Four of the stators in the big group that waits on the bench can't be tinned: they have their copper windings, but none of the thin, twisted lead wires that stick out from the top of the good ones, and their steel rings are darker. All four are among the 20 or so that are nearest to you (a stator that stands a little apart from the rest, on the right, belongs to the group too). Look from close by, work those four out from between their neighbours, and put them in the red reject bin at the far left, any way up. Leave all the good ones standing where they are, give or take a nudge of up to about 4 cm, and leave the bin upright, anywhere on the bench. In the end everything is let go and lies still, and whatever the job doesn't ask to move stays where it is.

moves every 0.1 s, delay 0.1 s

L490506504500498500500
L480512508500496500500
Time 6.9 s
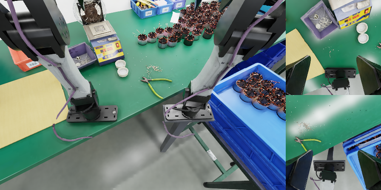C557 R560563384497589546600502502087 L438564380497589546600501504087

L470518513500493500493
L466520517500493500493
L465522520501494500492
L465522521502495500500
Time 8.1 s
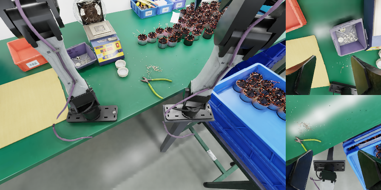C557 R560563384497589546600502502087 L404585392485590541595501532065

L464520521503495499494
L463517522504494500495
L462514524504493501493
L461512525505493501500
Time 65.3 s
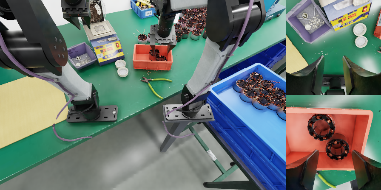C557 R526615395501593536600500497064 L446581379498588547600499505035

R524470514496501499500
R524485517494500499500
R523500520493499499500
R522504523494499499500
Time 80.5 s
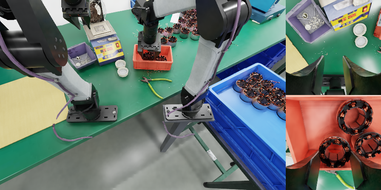C557 R510625387502594534600500495054 L446581379498588547600499505035

R500521498
R500521497497500498490
R501522496497500498514
R501522496497500498510
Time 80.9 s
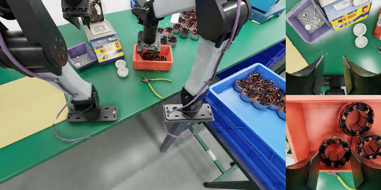C557 R510625388501594535600501495054 L446581379498588547600499505035

R502518497497501498509
R502513497498501498500
R502508497
R502505497
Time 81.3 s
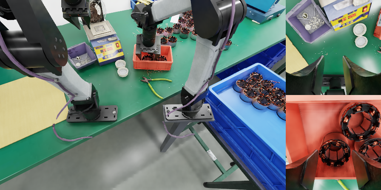C557 R510630388502594533600500495064 L446581379498588547600499505035

R502487498
R502470498
R507452502
R511437505
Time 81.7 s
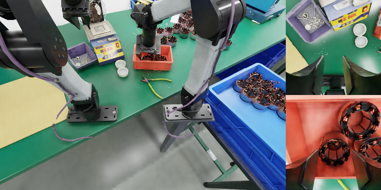C557 R509628388503594533600499494064 L446581379498588547600499505035

R523437509501499500500
R534443509501499499500
R542460510500498498500
R541472510500496498500
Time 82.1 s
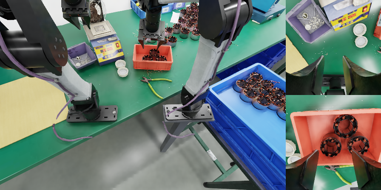C557 R514613394503593537600500492064 L446581379498588547600499505035

R539480512501495499500
R536482515502494500500
R533482518504494501500
R532482521505493502500
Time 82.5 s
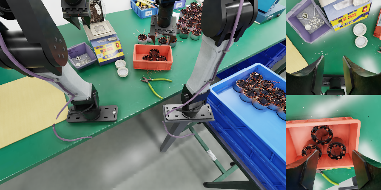C557 R528611399508593535599496490064 L446581379498588547600499505035

R530483526506493503500
R529483530508493503500
R529485532508493503505
R529489532507493502505
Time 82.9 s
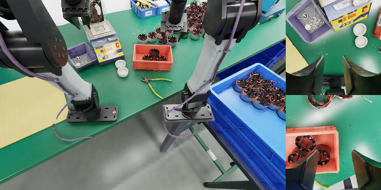C557 R540610404508592538599496491065 L446581379498588547600499505035

R529491533507494502500
R529491534508494502500
R529489534508494502500
R530488535508493502500
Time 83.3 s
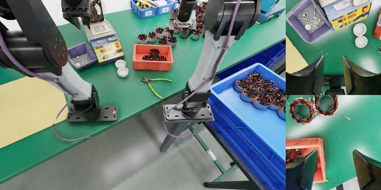C557 R553611413508591541599495491068 L446581379498588547600499505035

R531488535508493502500
R531489534509493502500
R531489534508494501500
R531489534508494501500
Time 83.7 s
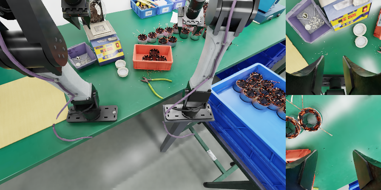C557 R563611420508590543600496491068 L446581379498588547600499505035

R532488535509494501505
R533489534509494501505
R533489533509494501505
R533489534509494501500
